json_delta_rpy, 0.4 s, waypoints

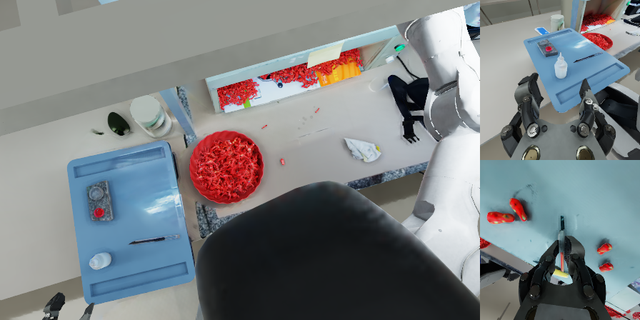R 601 -433 294, 36 20 -91, 50 -87 1, 9. L 158 489 217, 75 -61 -26, -63 -78 0, 74. Camera 192 16 1040, 17 -7 -98, -39 -92 0

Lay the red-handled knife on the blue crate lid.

{"right": {"position": {"x": 2.2, "y": 1.5, "z": 11.7}, "rotation": {"roll": 0.0, "pitch": 0.1, "yaw": 0.0}, "grip": 0.00}, "left": {"position": {"x": 0.0, "y": -0.1, "z": -0.1}, "rotation": {"roll": 0.0, "pitch": -0.1, "yaw": 0.0}}}
